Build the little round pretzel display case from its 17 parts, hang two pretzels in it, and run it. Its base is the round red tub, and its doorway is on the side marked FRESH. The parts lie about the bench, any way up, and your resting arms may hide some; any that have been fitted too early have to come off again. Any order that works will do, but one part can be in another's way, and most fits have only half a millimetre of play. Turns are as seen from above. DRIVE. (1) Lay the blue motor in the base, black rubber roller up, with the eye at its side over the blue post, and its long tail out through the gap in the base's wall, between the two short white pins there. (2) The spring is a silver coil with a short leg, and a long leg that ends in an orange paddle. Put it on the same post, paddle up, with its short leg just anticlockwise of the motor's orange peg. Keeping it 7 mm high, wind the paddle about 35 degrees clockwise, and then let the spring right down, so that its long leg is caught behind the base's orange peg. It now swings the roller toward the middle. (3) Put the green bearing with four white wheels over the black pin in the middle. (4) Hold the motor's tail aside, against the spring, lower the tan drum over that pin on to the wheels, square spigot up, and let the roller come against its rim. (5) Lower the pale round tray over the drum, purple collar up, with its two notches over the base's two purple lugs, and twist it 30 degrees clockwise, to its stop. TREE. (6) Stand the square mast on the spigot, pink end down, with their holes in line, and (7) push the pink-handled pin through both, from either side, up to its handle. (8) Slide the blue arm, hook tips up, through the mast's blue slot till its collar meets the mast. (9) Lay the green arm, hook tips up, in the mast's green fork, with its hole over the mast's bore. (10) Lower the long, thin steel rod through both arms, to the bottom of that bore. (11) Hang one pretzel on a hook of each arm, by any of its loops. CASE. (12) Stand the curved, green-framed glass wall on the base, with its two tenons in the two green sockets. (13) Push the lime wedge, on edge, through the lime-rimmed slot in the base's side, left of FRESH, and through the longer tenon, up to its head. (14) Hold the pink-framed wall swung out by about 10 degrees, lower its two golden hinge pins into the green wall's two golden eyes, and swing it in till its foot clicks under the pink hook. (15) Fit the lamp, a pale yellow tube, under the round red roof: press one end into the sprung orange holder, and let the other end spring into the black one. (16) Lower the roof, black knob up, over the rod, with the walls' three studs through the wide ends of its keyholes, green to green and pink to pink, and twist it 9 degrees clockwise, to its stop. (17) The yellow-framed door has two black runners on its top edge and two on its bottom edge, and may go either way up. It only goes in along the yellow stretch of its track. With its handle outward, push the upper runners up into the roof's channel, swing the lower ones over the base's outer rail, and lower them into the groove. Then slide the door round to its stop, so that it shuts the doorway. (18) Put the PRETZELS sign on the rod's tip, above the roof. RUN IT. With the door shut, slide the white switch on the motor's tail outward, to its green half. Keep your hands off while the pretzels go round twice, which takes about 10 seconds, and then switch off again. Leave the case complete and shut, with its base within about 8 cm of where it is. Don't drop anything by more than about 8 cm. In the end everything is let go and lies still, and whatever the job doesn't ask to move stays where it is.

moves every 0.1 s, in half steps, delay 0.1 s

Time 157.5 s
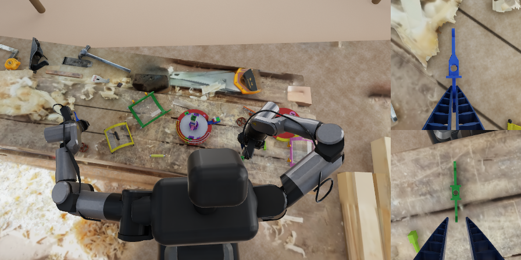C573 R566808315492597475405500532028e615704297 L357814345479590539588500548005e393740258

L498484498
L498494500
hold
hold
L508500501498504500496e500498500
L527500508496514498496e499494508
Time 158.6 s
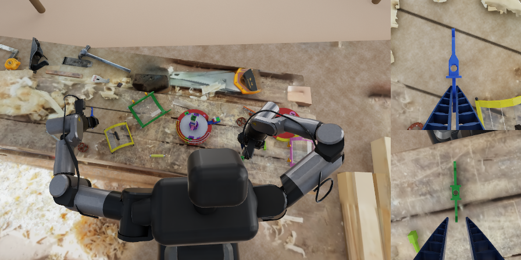C573 R566808315492597475405500532028e615704297 L376810349499594535599495515005e393734264

L594466509493558487496e504464534
L584462504495554488496e504464530
L572460501499548488496e504466526
L556462498501542490496e503470520
L538470495500530494496e503478514
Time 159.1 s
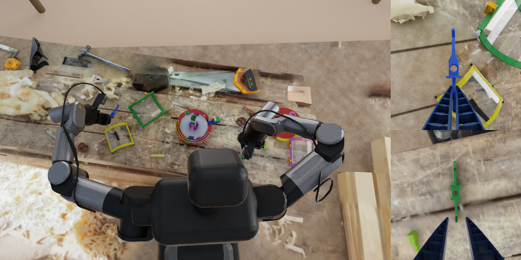C573 R566808315492597475405500532028e615704297 L399801350525594524593483467005e394726272

L522482498500516496496e501486510
L508492499500508498496e502494504
hold
hold
hold
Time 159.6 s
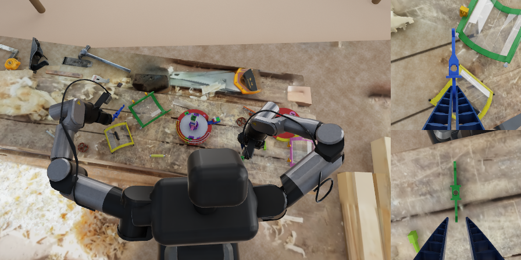C573 R566808315492597475405500532028e615704297 L403798350530593521588481457005e394724274

hold
L510502503500504500496e502502504
L534506506500514496496e507504515
L567510513503528492496e514506527
L597512519505540490496e523508540
L621510521507552488496e532506550
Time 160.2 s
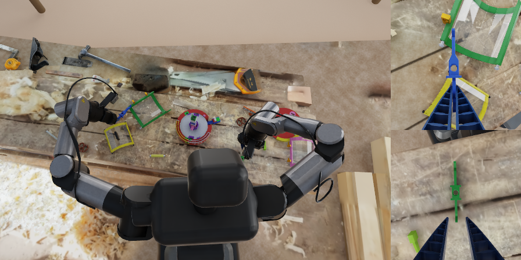C573 R566808315492597475405500532028e615704297 L412799352536591518580479444005e397724278

L639506522511562487496e540502559
L645500518513566489496e547496566
L645492512515570491496e555490566
L640486508515570493496e561482567
L628484505516568495496e566476565
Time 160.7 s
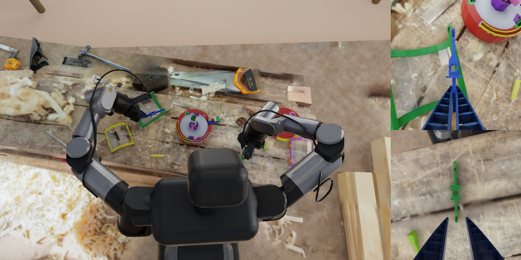C573 R566808315492597475405500532028e615704297 L444800355550586503539481410005e406724291

L610482502516566497496e564470557
L592480501516560499496e563468549
L574480499516552501496e555466538
L554484498514542503496e546470527
L536488501510532503496e537476521
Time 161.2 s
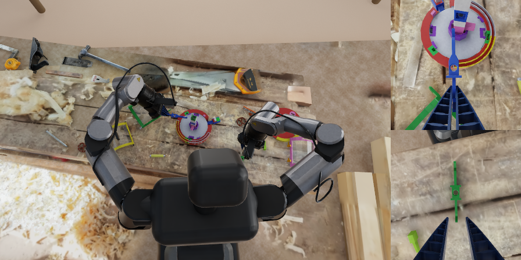C573 R566808315492597475405500532028e615704297 L471795355550585487483495402005e422717305

L522492502506518502496e523486512
L508498501502506502496e508494505
hold
hold
hold
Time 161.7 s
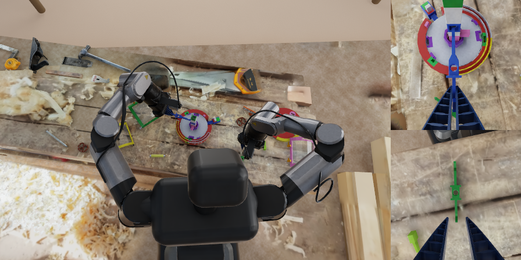C573 R566808315492597475405500532028e615704297 L476793355547587484468499405005e427714307

hold
L504500498502500502496
L508500497504500504496
L515500493
L517500493
L519500493
L521500493
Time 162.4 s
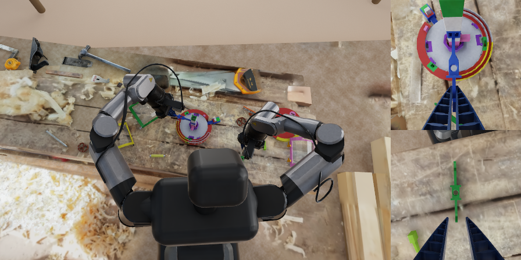C573 R566808315492597475405500532028e615704297 L479794354545588485468500405005e426712307

L521496491502500506496
L521492491503500512496
L523494494503502510496
L523496494504502506496
L514500495
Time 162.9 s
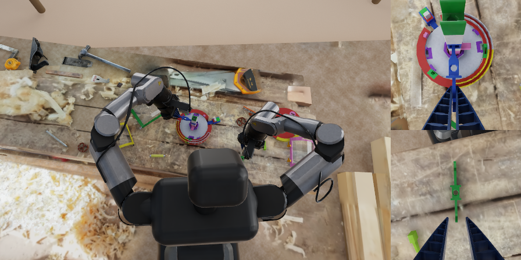C573 R566808315492597475405500532028e615704297 L485792352540591486469499405005e428709308

L512502495
L514502495
L517502493
L514502495
L514502495
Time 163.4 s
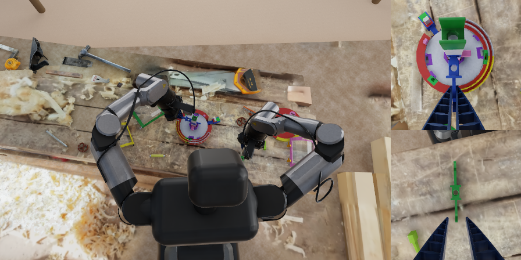C573 R566808315492597475405500532028e615704297 L488793351539591487469500405005e429708308

L514502495
L510502495
L510502497
L510502497498500498496
L512502495
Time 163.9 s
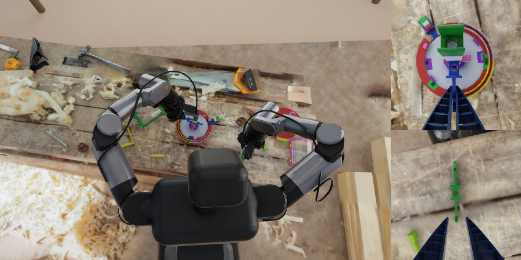C573 R566808315492597475405500532028e615704297 L491793350539591487468500405005e430708309

L510502497
L510500497
L508500499
L508500499
L508500499
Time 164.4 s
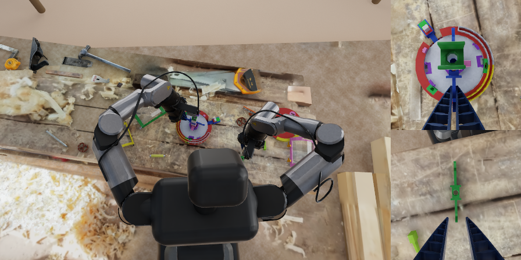C573 R566808315492597475405500532028e615704297 L493793349540591486468499405005e431708309

L508500497
L510500497
L508500497
L508500499
L506500498
